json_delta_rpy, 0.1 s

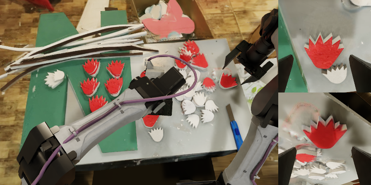R 416 -439 42, 0 1 -100, -80 -61 -1, 87. L 295 -94 47, 35 -6 -94, -14 -99 2, 87. Camera 105 -42 700, 36 -2 -93, -7 -100 0

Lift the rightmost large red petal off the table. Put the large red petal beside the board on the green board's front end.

{"right": {"position": {"x": 0.2, "y": -0.8, "z": -7.8}, "rotation": {"roll": 0.1, "pitch": 0.4, "yaw": -0.2}}, "left": {"position": {"x": -0.8, "y": 0.6, "z": -6.7}, "rotation": {"roll": -0.1, "pitch": 0.0, "yaw": -0.1}}}
